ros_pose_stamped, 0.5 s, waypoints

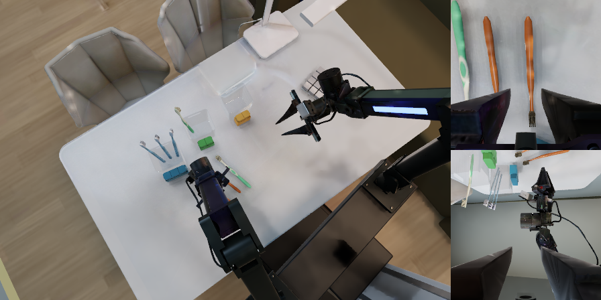R 340 -110 289, 29 91 -30, -95 31 1, 36. L 352 161 69, -2 -4 -100, -15 99 -3, 34. Camera 285 172 1032, 16 -14 -98, -67 -74 0
right_pose: {position: {x: 0.3401, y: -0.1099, z: 0.2887}, orientation: {x: -0.472, y: 0.655, z: 0.350, w: 0.474}}
right_gripper: {position: 0.0356}
left_pose: {position: {x: 0.3524, y: 0.1612, z: 0.0692}, orientation: {x: 0.077, y: -0.997, z: 0.018, w: 0.013}}
left_gripper: {position: 0.0343}

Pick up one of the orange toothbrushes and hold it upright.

right_pose: {position: {x: 0.3401, y: -0.1106, z: 0.2886}, orientation: {x: -0.472, y: 0.655, z: 0.350, w: 0.474}}
left_pose: {position: {x: 0.3436, y: 0.1632, z: 0.0570}, orientation: {x: 0.106, y: -0.989, z: 0.011, w: 0.102}}
left_gripper: {position: 0.0356}
